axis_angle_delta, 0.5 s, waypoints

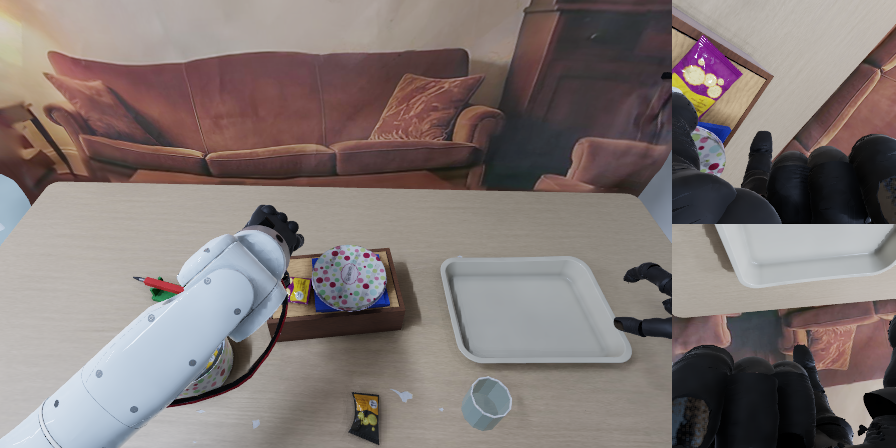R 379 -447 191, 47 62 -63, -85 52 -11, 66, tips -14 -109 197, -8 -190 202, -6 -136 119, 4 -134 105, 26 -135 103. L 502 89 156, 7 -1 -100, 99 -12 7, 62, tips -3 117 198, 6 193 198, -1 143 106, 14 142 90, 39 133 86. Camera 89 -14 686, 69 0 -73, -1 -100 -1

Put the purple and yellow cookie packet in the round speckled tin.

right position: -0.1 -0.1 0.0; rotation: -0.74 0.04 -0.67 0.2; gripper: 6.7; thumb: 0.0 0.0 0.0; index: 0.0 0.0 0.0
left position: -0.1 -0.2 -4.5; rotation: 0.05 -0.05 -1.00 4.1; gripper: 6.4; thumb: 0.0 0.0 0.0; index: 0.0 0.0 0.0
